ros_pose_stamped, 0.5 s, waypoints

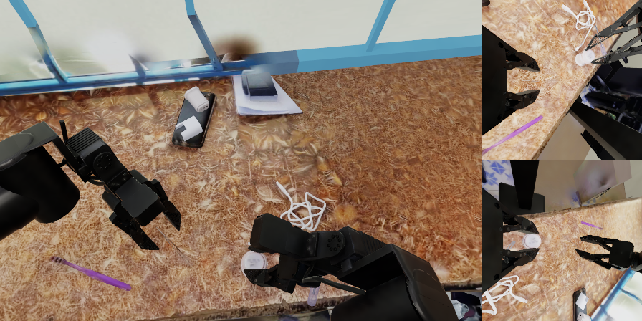R 299 27 63, 0 55 -84, 100 1 0, 38. L 314 221 38, -21 -36 -91, -86 51 -1, 51. Camera 165 22 740, 45 11 -89, 23 -97 0
right_pose: {position: {x: 0.2994, y: 0.0274, z: 0.0634}, orientation: {x: -0.675, y: -0.680, z: -0.203, w: 0.202}}
right_gripper: {position: 0.0381}
left_pose: {position: {x: 0.3140, y: 0.2212, z: 0.0378}, orientation: {x: 0.482, y: -0.849, z: 0.109, w: 0.185}}
left_gripper: {position: 0.0505}

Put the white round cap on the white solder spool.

right_pose: {position: {x: 0.2998, y: 0.0271, z: 0.0624}, orientation: {x: -0.677, y: -0.678, z: -0.202, w: 0.201}}
right_gripper: {position: 0.0000}
left_pose: {position: {x: 0.3138, y: 0.2237, z: 0.0155}, orientation: {x: 0.483, y: -0.849, z: 0.106, w: 0.186}}
left_gripper: {position: 0.0500}
